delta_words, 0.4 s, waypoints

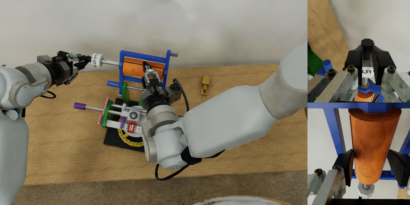R -27 768 449, -24 35 91, -8 92 -38, 48. L -203 767 488, 42 62 66, 13 -76 64, 16. Camera 1214, 0 91 41, 100 0 0

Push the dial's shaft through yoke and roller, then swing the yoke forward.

R right 0 close 45 L right 16 near 4 tipaway 0 close 16
